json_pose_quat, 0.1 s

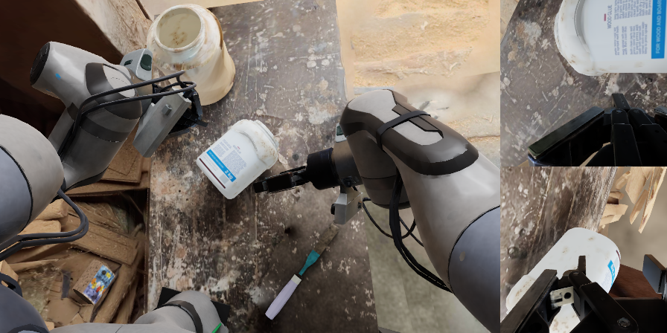R 334 189 128, -32 84 -43, -40 29 87, 61. L 444 357 141, 16 -46 -87, -75 52 -41, 1. Camera 206 91 861, 21 18 -96, 23 -96 -13
{"right": {"position": [0.334, 0.189, 0.128], "rotation": [0.022, 0.266, -0.803, -0.532], "gripper": 0.061}, "left": {"position": [0.444, 0.357, 0.141], "rotation": [0.030, 0.423, -0.871, 0.249], "gripper": 0.001}}

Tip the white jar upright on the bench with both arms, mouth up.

{"right": {"position": [0.337, 0.191, 0.117], "rotation": [0.019, 0.267, -0.805, -0.530]}, "left": {"position": [0.448, 0.357, 0.128], "rotation": [0.020, 0.416, -0.872, 0.256], "gripper": 0.000}}
